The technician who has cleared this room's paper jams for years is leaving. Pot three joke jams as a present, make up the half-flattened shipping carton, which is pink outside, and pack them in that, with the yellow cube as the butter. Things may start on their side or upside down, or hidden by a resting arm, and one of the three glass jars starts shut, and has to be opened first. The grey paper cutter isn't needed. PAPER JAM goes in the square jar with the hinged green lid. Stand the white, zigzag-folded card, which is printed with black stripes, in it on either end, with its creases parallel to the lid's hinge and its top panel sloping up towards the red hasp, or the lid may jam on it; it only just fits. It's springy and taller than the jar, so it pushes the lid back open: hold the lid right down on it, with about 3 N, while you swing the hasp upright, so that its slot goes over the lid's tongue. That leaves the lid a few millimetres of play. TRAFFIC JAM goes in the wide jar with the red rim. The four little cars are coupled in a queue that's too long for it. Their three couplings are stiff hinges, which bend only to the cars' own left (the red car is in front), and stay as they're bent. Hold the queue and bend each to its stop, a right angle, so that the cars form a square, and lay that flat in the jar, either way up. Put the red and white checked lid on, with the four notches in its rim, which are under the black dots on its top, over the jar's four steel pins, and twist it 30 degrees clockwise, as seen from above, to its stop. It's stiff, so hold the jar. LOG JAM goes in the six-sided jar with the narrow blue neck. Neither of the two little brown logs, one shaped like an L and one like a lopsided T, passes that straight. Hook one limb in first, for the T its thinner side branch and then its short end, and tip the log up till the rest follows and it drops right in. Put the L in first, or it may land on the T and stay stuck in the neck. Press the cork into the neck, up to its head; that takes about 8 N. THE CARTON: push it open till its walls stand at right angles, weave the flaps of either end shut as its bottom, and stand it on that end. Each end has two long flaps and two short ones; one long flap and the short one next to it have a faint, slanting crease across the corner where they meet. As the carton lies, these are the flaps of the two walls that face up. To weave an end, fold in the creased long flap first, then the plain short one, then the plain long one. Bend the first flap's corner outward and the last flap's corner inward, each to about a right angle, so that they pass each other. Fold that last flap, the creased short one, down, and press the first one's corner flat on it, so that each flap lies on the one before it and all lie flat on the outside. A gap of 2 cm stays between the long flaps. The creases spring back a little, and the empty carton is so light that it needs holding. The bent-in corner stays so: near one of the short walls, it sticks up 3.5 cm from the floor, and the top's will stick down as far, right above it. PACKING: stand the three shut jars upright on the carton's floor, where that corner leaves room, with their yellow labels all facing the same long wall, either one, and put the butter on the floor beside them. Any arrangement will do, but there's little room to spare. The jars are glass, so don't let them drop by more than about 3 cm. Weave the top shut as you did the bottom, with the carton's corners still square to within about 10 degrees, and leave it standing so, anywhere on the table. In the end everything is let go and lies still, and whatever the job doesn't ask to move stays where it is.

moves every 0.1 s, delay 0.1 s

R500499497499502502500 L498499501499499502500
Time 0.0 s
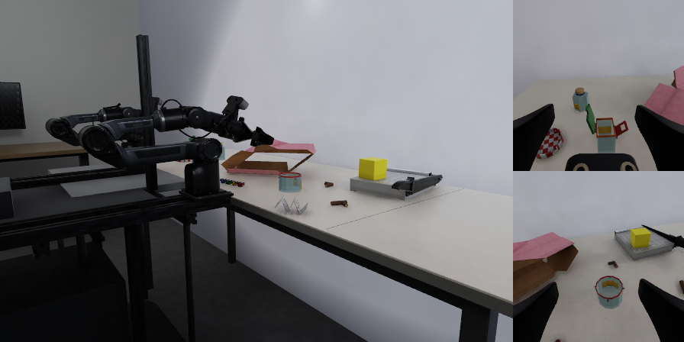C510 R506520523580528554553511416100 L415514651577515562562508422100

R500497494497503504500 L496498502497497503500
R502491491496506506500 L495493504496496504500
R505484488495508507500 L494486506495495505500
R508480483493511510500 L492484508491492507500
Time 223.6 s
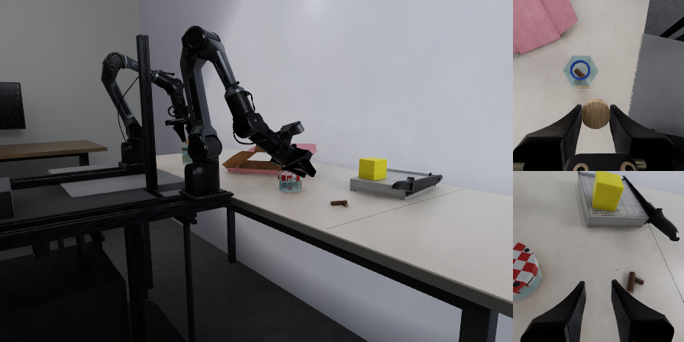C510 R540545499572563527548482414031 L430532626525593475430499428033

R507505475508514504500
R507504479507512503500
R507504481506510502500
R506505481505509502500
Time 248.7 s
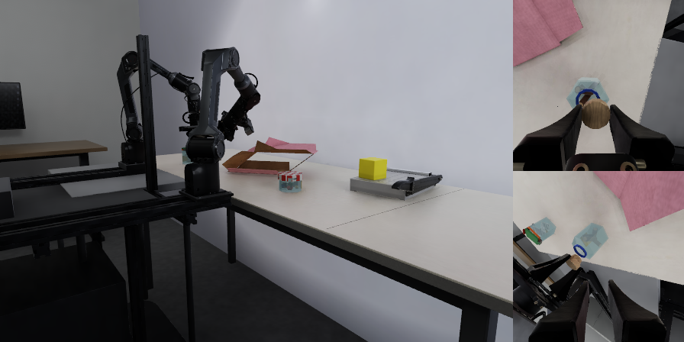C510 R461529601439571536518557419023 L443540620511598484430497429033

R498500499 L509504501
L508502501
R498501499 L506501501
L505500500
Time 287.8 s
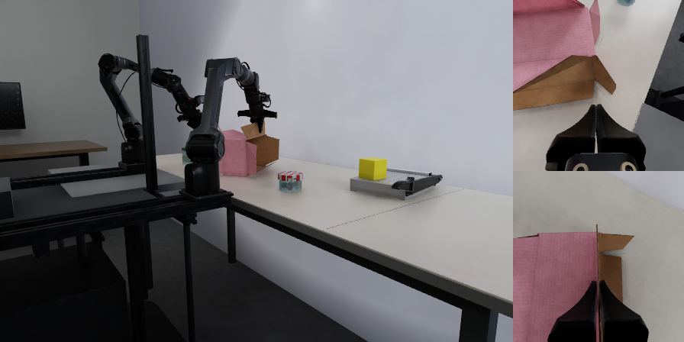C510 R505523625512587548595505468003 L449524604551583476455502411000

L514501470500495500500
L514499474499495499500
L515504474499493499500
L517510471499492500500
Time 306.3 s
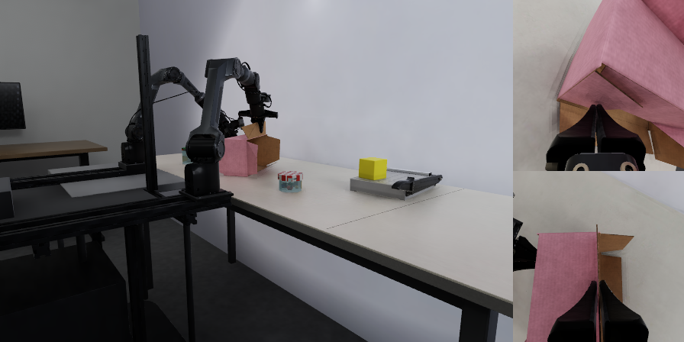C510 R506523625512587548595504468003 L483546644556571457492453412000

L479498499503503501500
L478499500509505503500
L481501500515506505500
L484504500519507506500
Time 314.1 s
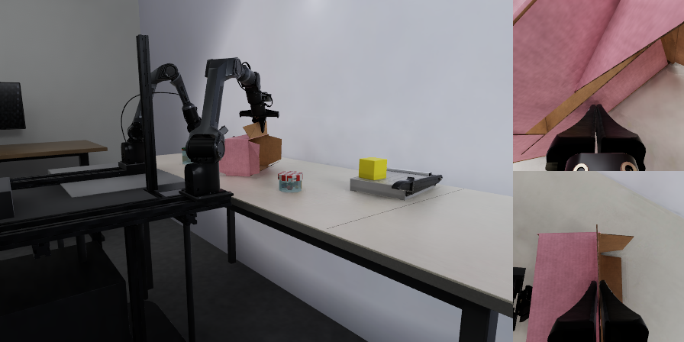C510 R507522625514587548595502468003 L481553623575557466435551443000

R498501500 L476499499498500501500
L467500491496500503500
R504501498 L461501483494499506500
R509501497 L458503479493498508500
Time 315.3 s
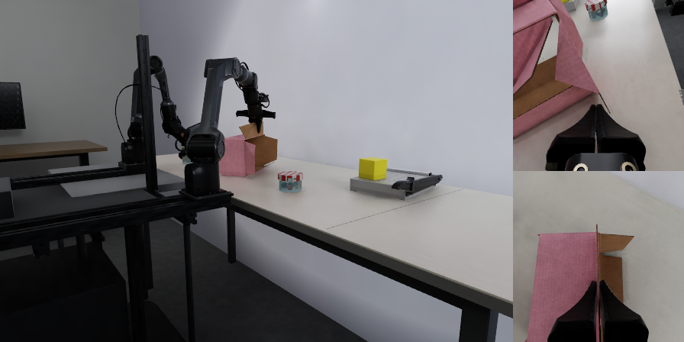C510 R503523626511587549595506469003 L453550602569555453432527431000

R512500496 L495504472496507505500
R512500496 L499503471496507504500
R511500496 L500504483498505503500
R511500496 L503504488499503502500
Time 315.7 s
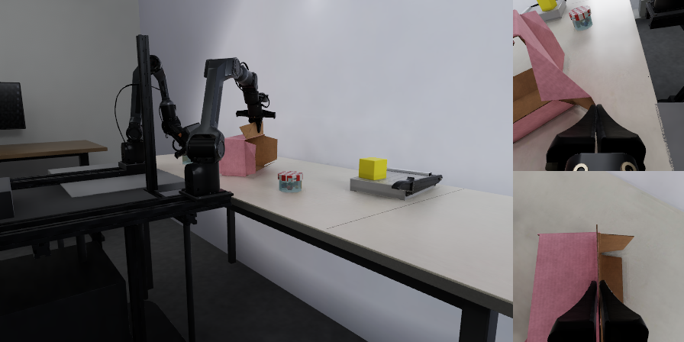C510 R503523626511586549595505469003 L453549593565553445427522435000

R511500496 L505505490499503502500
R511500496 L506505489499503502500
R511500496 L505505491499502502500
R511500496 L503505494
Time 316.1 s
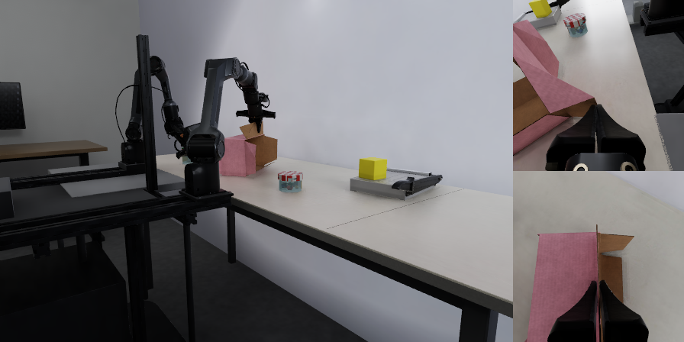C510 R503523626511586549595505470003 L455549589563551442425522438000

R510500497 L503505496
R508500497 L504505496500501503500
R507500497 L504505496
R507500498 L504506496500501503500
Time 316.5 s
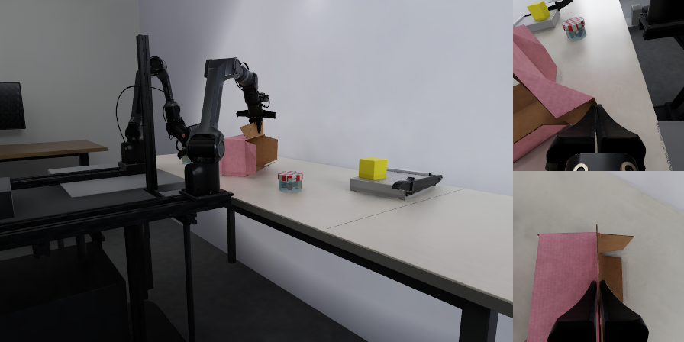C510 R503523626511586549595505469003 L457548587563550440424521438000

R506500498 L502506498
R506500498 L500506499
R505500498 L499506500
R505500498 L499506501
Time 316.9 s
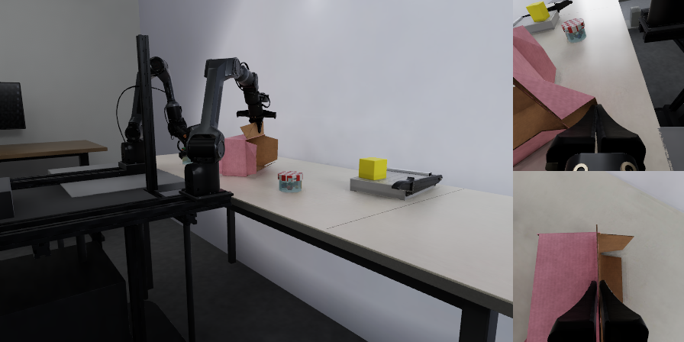C510 R504523626511586549595505470003 L458549586562550440424520438000

R506500498 L498506501
R506500498 L498506501
R505500498 L498506501
R505500498 L498506501
R506500498 L498506501
R506500498 L498506501
R505500498 L498505501
R505500498 L498505502
R506500498 L498505502
R506500498 L498504502
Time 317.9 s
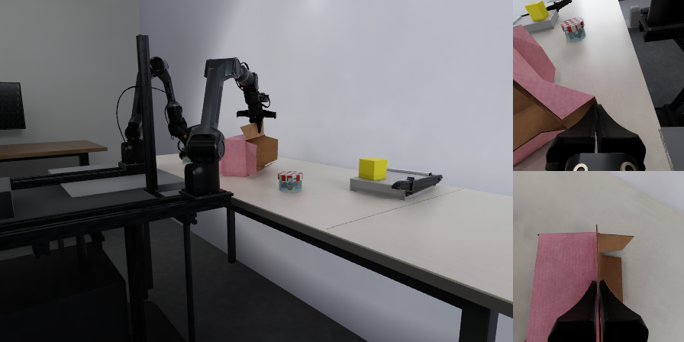C510 R504523626511586549595505470003 L458549586562550440424520438000

R505500498 L498504502
R505500498 L498504502
R505500498 L498504502
R505500498 L498504502
R505500498 L498503501
R505500498 L498503501
R505500498 L498502501
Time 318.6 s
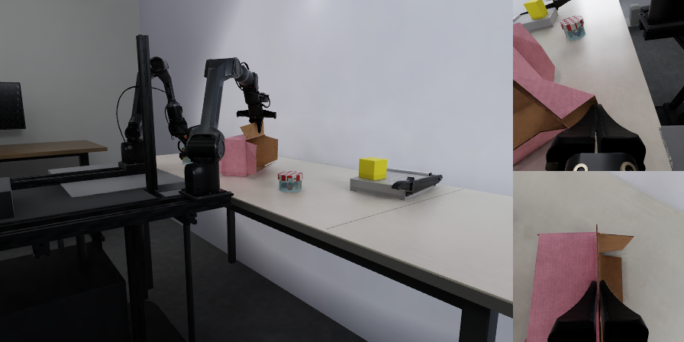C510 R504523626511586549595505469003 L458549586561551440424519438000

R505500498
R505500498
R505500498 L499501501
R504500499 L499501501
L499501501
hold
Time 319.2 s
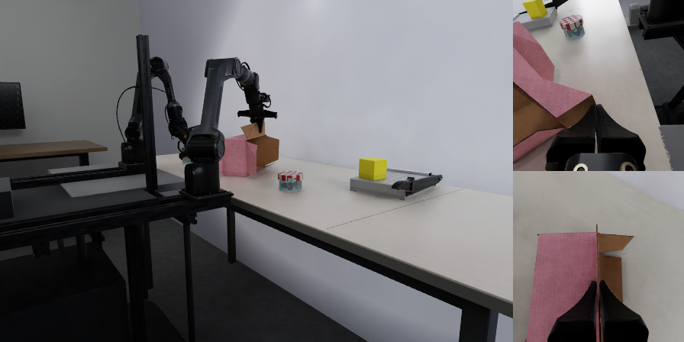C510 R505523626512586549595505468003 L458550586561551440423519439000

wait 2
L497501499500497500500
L496500497501495499500
L492500495502491499500
L489499494502488499500
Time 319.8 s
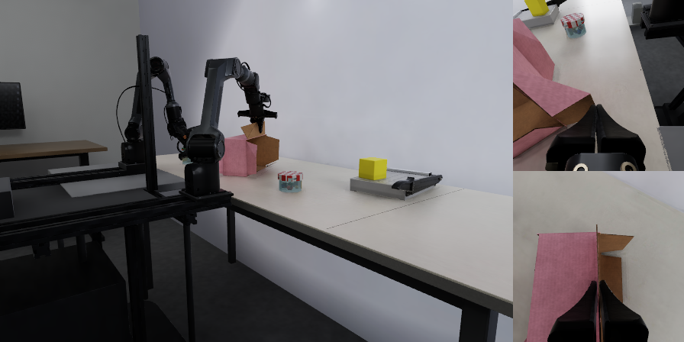C510 R505523626512587549595505468003 L457550585563552443426519435000

L489498494502485498500
L490498495503484498500
L495497496503483498500
L500495496503482497500
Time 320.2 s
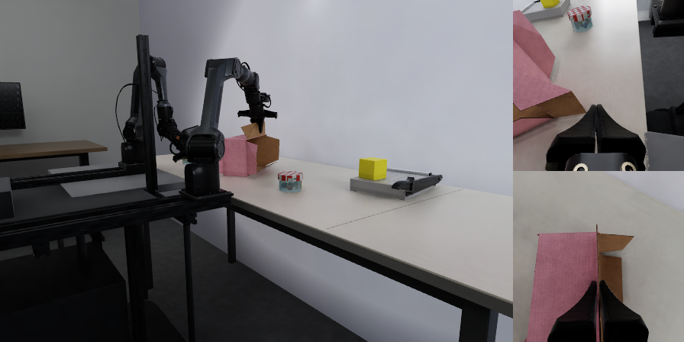C510 R505523626512587549595505468003 L453551582571554455437522425000

L502496497503481497500
L503498498503480498500
L505497497504479498500
L505499496504478499500
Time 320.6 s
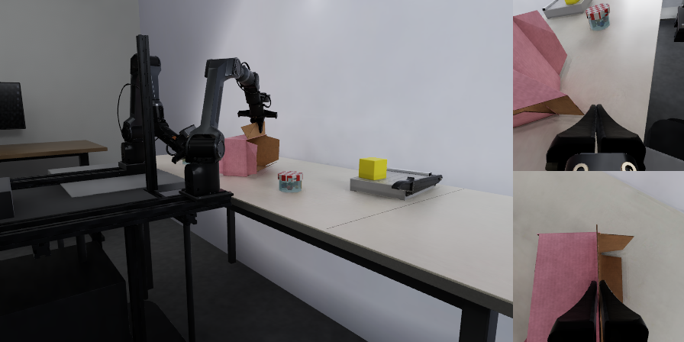C510 R505523626512587549595505468003 L454550580581553473454526415000

L507501498505477500500
L508502501505477500500
L506502503504483500500
L505502504503487500500
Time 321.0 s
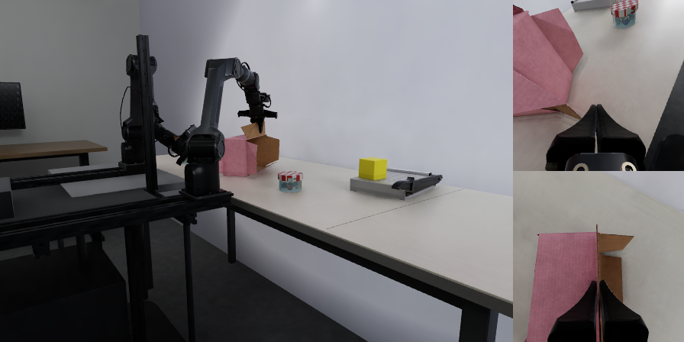C510 R505523626512587549595505468003 L456550579585553495476530408000

L506500503503488499500
L508499501503488499500
L506498502503491499500
L505498503503493498500
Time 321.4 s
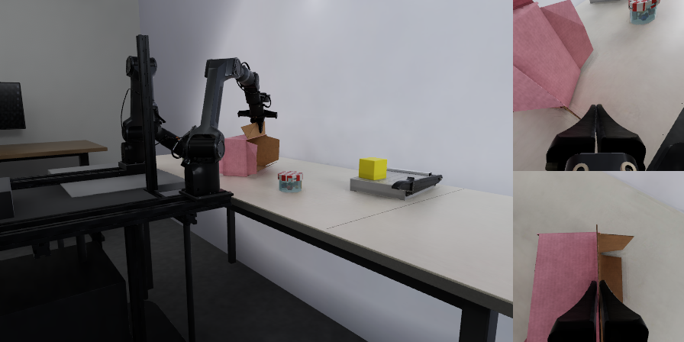C510 R505523626512587549595505468003 L458550579584554507488531406000

L505497503504493498500
L504497501503495498500
L502497502503497499500
L500498502
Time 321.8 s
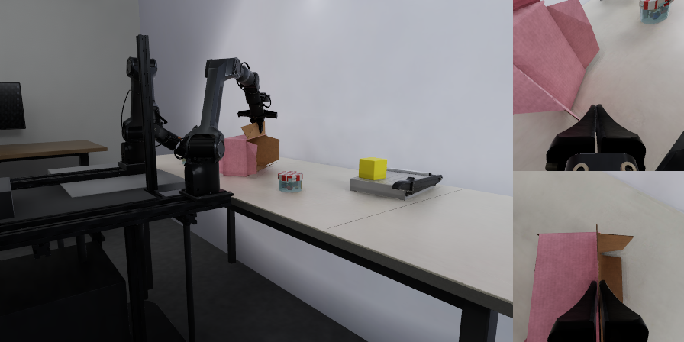C510 R505523626512587549595505468003 L459550579584553512493533406000

L500498501
L500497501
L500497501
L500497501
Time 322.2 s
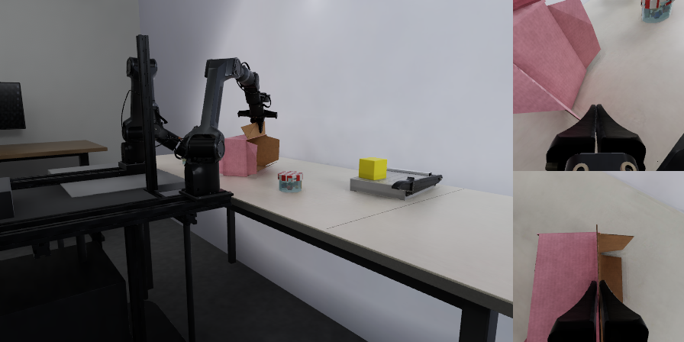C510 R505523626512587549595505468003 L459550579584553513493533406000

L500497501
L500497501
L500498500
L501498500
hold
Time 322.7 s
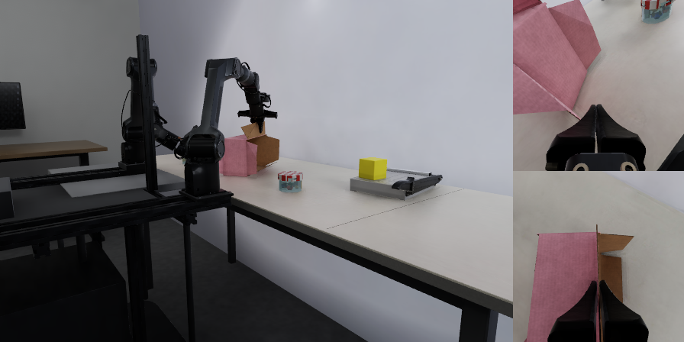C510 R505523626512587549595505468003 L459550580584552513494534406000

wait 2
L506500505
L512500509
L511500514
L506501515
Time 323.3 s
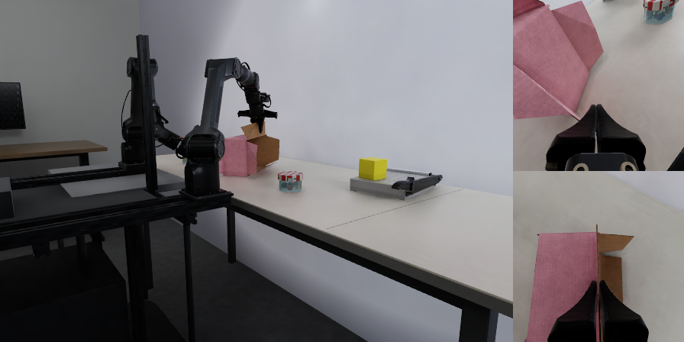C510 R505523626512587549595505468003 L462549582585551514495535406000

L496503517
L488503519
L486502524
L487501527
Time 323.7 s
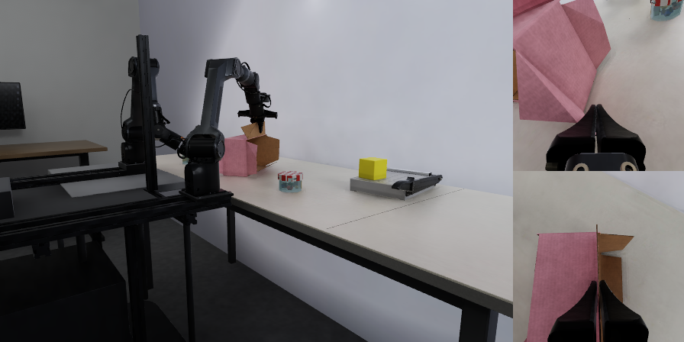C510 R505523626512587549595505468003 L460550587584552514493535407000

L492500531
L497499533
L504498533
L509497532
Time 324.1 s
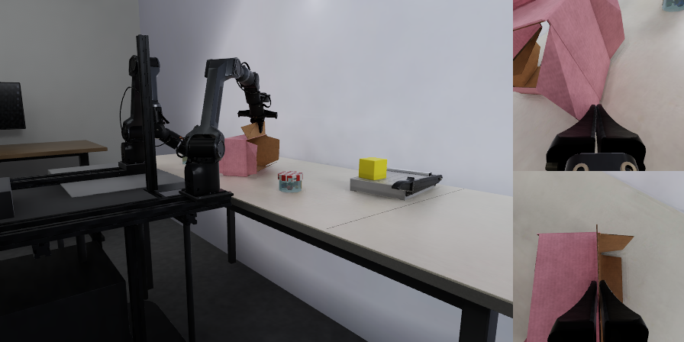C510 R505523626512587549595505468003 L458551597584553514493535407000

L514498527
L517499523499500499500
L518500516
L518501511
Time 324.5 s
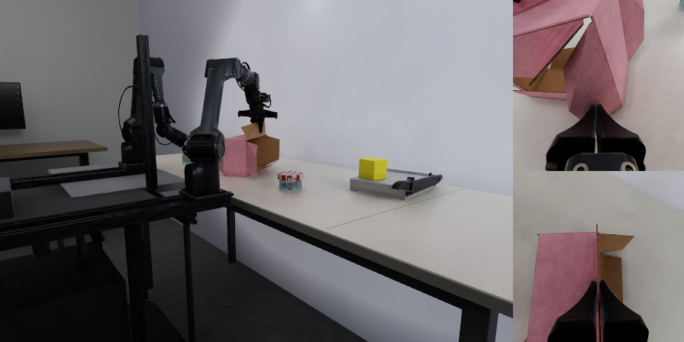C510 R505523626512587549595505468003 L464550605585551514494535407000

L513502506
R497500500 L512502503
R495500501 L512502501
R495500501 L513501501
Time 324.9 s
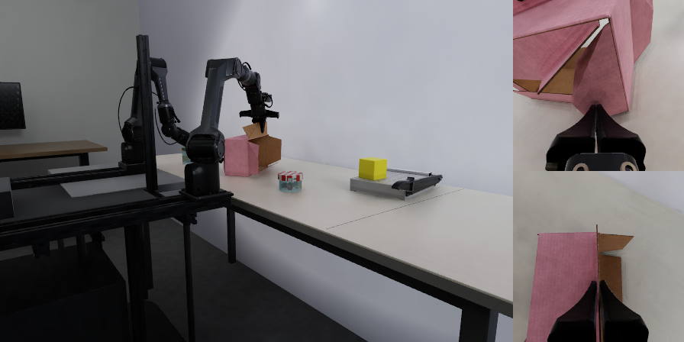C510 R507523625513587548594504467003 L468550606585551513494534406000

R495500501 L510501500
R495500501 L510501499
R495500501 L510501498
R495500501 L511501497
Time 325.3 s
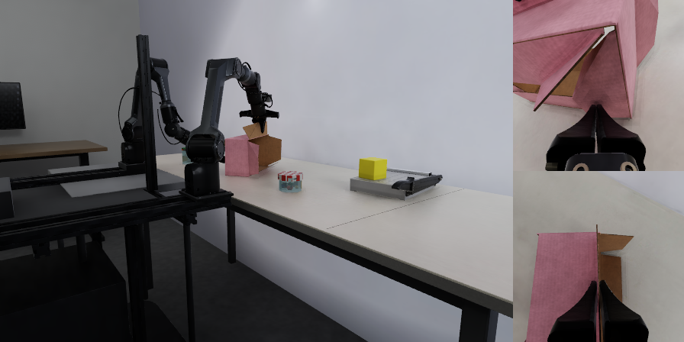C510 R507523625513587548594504467003 L470550606584552514495534406000

R495500501 L509501497
R495500501 L507501498
R496500501 L504501499
R496500501 L503501499
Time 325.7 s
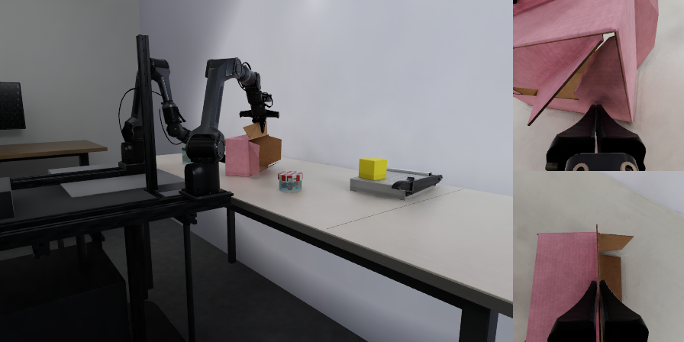C510 R507523625514587548595503468003 L472550605584552514494534406000

R496500501 L503501499
R496500501 L503501499
R496500501 L503501499
R496500501 L503500499
R496500501 L503500499
R497500500 L503500499
R497500500 L503500499
R498500500 L503500499
R498500500 L503500499
R498500500 L503499499
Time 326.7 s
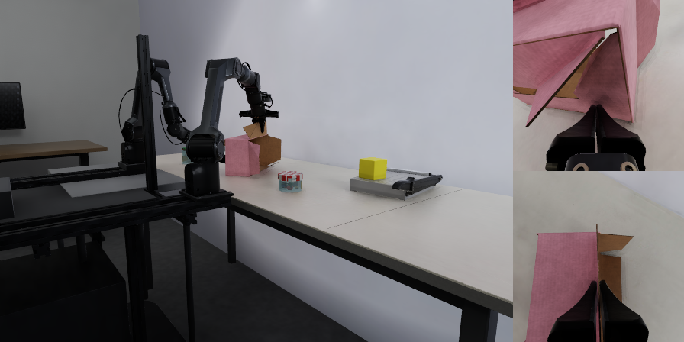C510 R507523625514587548595503468003 L472551606584553514494534406000

R498500500 L503499499
R498500500 L502498498
R498500500 L502498498
R498500500 L502498498
L502498498
L502498498
L502498499
L495498503
L488498506
L479495510497501500500
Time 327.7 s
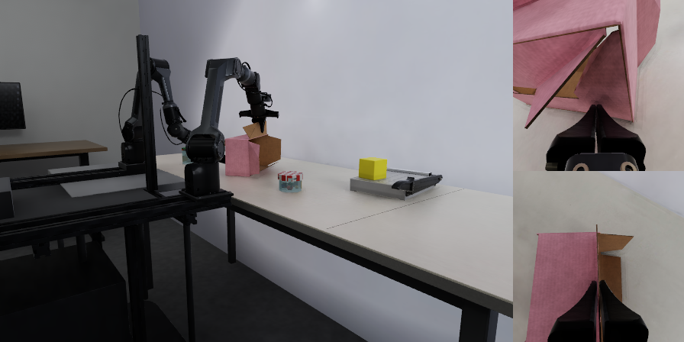C510 R506522625513587548595503469003 L472551606584553513493534406000

L471493515493500501500
R505501499 L469488517488499501500
R508500498 L468486517485499502500
R509500498499499497498 L469484516484498502500
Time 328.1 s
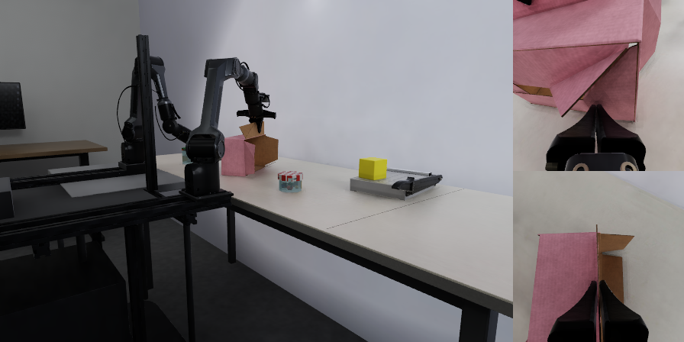C510 R504523626511587549594507467003 L465545610585552507493524403000

R508500499499499497498 L471482515484498501500
R507500499499499497498 L477478514485498499500
R507500499 L482474513486498498500
R507500499 L493473507489500498500
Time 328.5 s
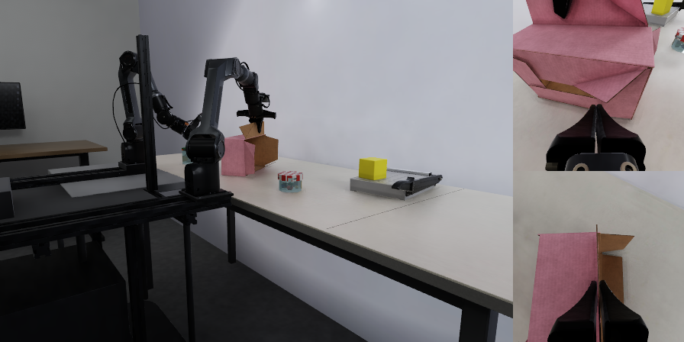C510 R504523626511587549594507467003 L460535614588548500496508400000

R507500498 L501474502491501499500
R507500499 L507483496494502501500
R506500499 L507492494496503503500
R506500499 L505500494497502504500
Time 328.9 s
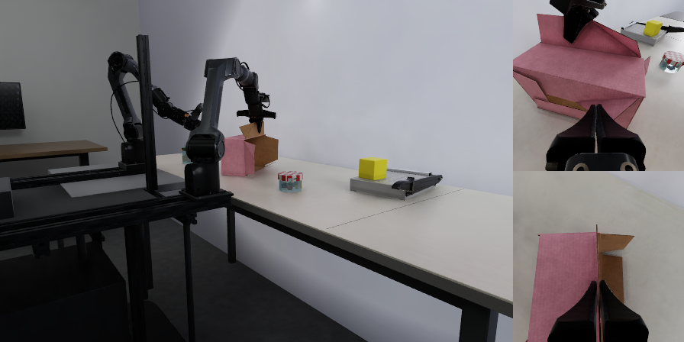C510 R504523626511587549594507467003 L464527613589546494493501400000

R506500499 L503503495498501505500
R506500499 L500506497498501504500
R506500499 L499509497498501505500
R506500499 L499510496499501506500
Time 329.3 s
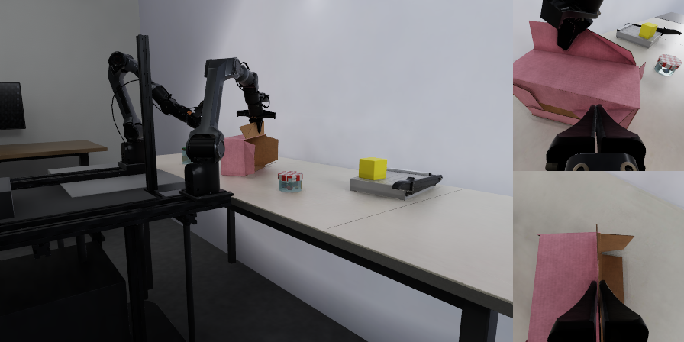C510 R504523626511587549594507467003 L466526612588547491490500401000

R506500499 L501510496499501506500
R505500499 L500510497499500506500
R504500499 L498510498499500505500
R503500499 L496510499499500504500
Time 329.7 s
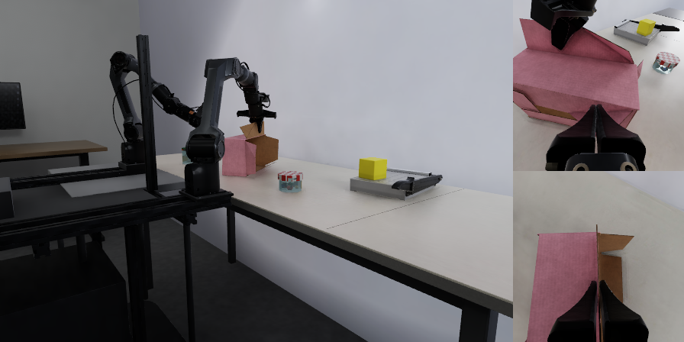C510 R504523626512587549595505468003 L468526611587549490489500401000

R503500500 L494509500499499503500
R503500500 L494509500499499503500
R503500499 L494508500499499503500
R503500499 L494508500499499503500
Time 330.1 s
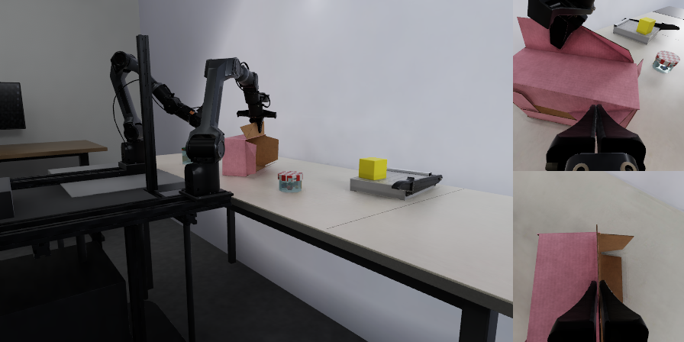C510 R504523626512587548595505468003 L468526611586549490488500401000

R503500499 L494508500499499503500
R503500499 L494508500499499503500
R503500499 L494508500499499503500
R503500500 L494508500499499503500
R503500499 L495508500499499503500
R503500499 L495507500
R503500500 L496505500
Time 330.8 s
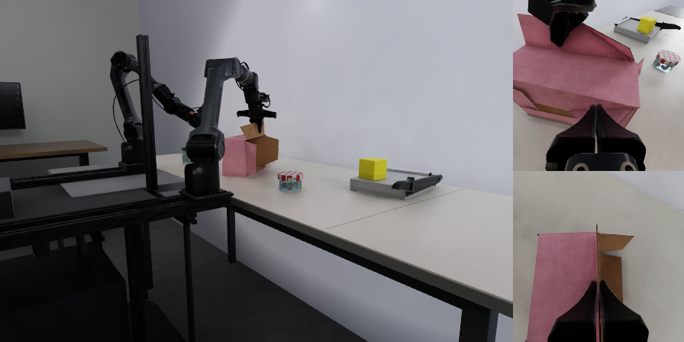C510 R504523626512587548595505468003 L467527611586550490489499401000

R503500499 L497505500
R503500499 L497504500
R503500500 L497504500
R503500500 L497504500
R503500499 L497504500
R503500500 L497504500
R503500500 L497504500
R503500499 L497504500
R503500500 L497504500
R503500500 L497504500
R503500499 L498503500
R503500499 L499502500
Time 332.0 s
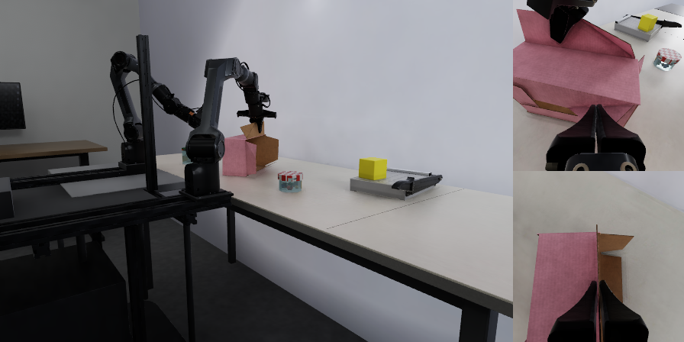C510 R504523626512587548595505468003 L467528611585551490489499401000

R503500500
R503500500
R503500499 L496505498
R503500499 L493510497
R503500500 L493514496
R503500500 L496514496
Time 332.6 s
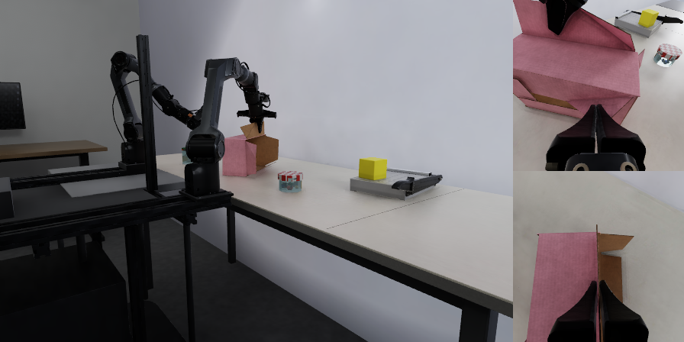C510 R504523626512587548595505468003 L464532610584553490489498401000

R503500500 L499513495
R503500499 L501513494
R503500499 L503513493
R503500500 L504513493
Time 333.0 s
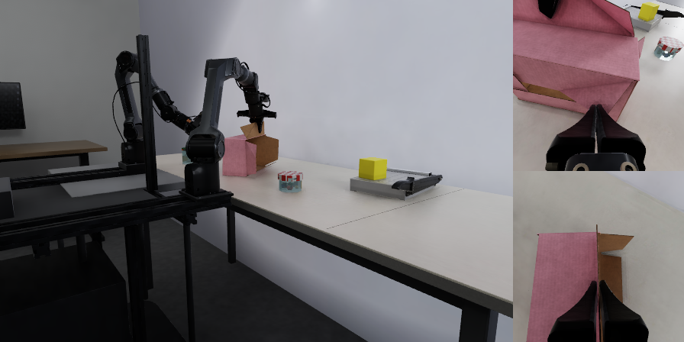C510 R504523626512587548595504468003 L463537608584553490489498401000

R502500500 L507512492
R502500500 L508511492
R502500499 L511509492
R502500499 L514505491
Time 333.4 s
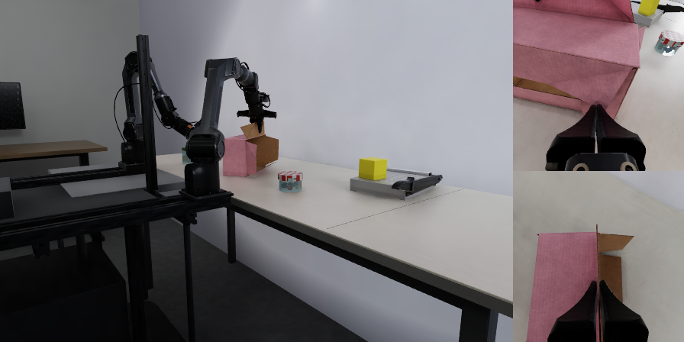C510 R504523626512587548595504469003 L464543606583554490489498401000

R502500500 L514500493500500497500
R502500500 L515496494500500496500
R502500500 L516493495500500496500
R502500500 L517492495500500495500
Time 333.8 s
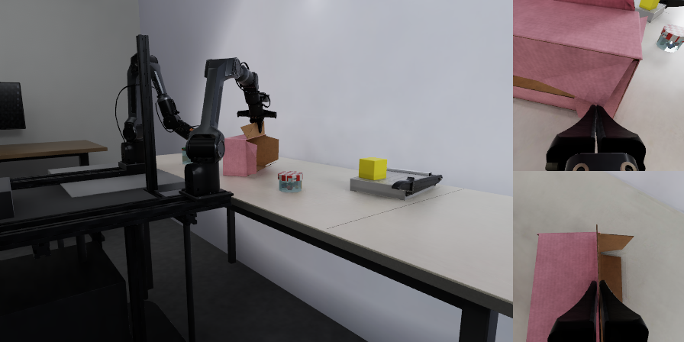C510 R505523626513587548595504469003 L466546604583555490489498401000

L515491496500500495500
L515490497500500495500
L516489497500500495500
L518488497499501495500
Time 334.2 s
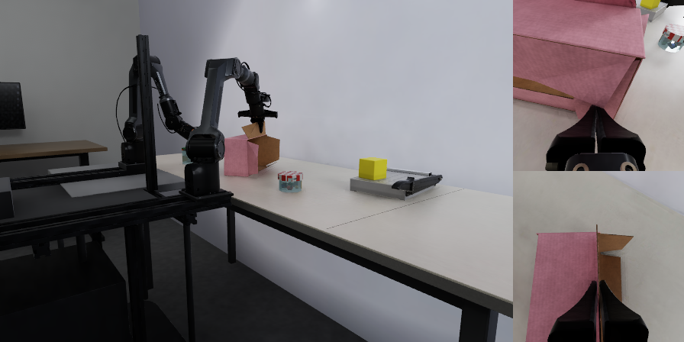C510 R506523625513587548595503469003 L468547603583555491490499401000

R498500501 L517488497499501495500
R497500501 L516487498499500495500
R497500501 L515486498499500494500
R497500501 L514486499499500494500
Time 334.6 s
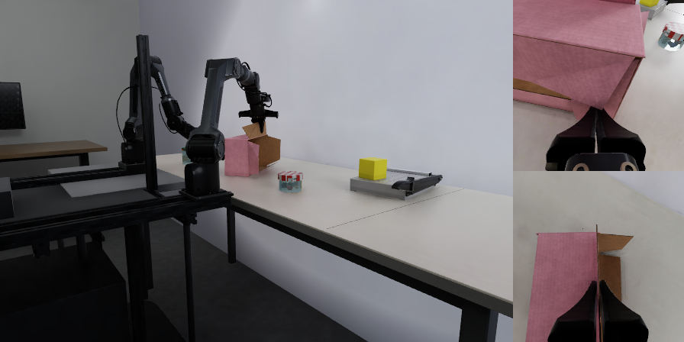C510 R506523625514587548595502469003 L469547603582556490489499401000

R496500501 L513485499499500494500
R496500501 L513485499499500494500
R497500501 L513486499499500494500
R498500501 L513486499499500494500
R498500501 L513485499499500494500
R498500501 L513485499499500494500
R498500501 L513486499499500494500
R498500501 L513485499499500494500
R498500501 L513485499499500494500
R498500501 L513485499499500494500
R498500501 L513486499499500494500
R498500501 L513486499499500494500
R498500501 L512486499499500494500
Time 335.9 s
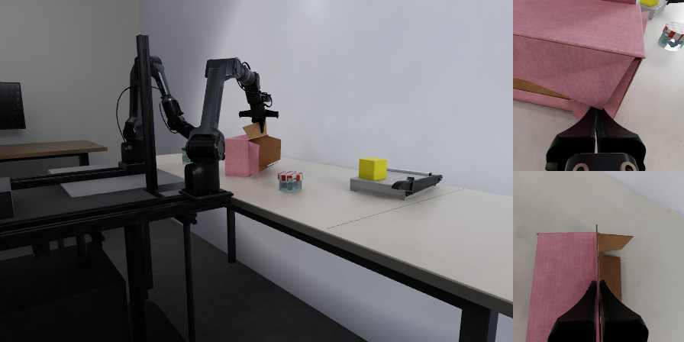C510 R507523625514587548595502468003 L470547603582557490489499401000

R498500501 L512486499499500494500
R498500501 L512486499499500494500
R498500500 L503487501499500494500
R498500500 L495488504499499494500
R498500501 L484484505499500493500
L479481505499500493500
R501500500500497498498 L479480505498500494500
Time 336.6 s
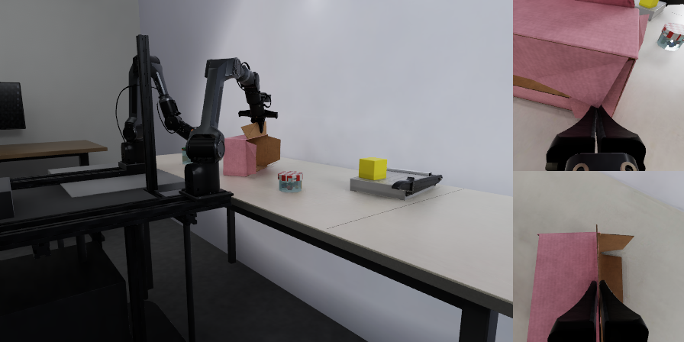C510 R505523625513587548593506464003 L465545604583554490489499401000

R502500499499496497498 L487485504499500495500
R503500498499495496498 L486486503499500496500
R504500498499495496498 L481486503499501496500
R505500498499495496498 L479487503499501497500
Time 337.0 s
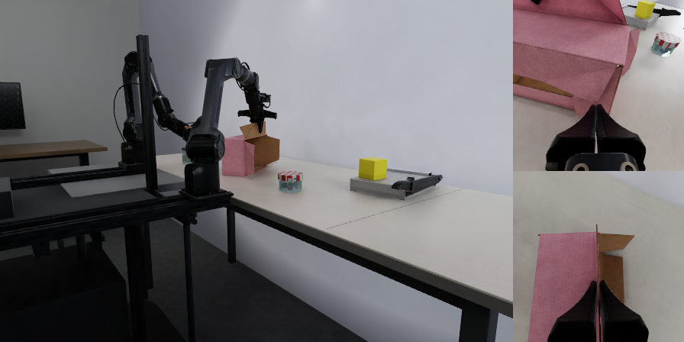C510 R505523626512586549593507464003 L460540605586549489488498401000

R505500498499496496498 L481490503
R505500498499496496498 L487495502
R505500498499496496498 L491500501
R505500498499495496498 L494503501
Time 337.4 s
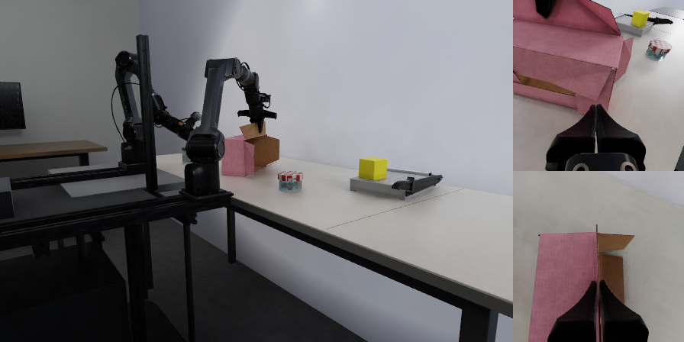C510 R505523626512586549593507464003 L457537606587547488488498401000

R505500498499495496498 L495503501
R505500498499495496498 L495503500
R505500497499496496498 L495503501
R506500497499496496498 L496503501
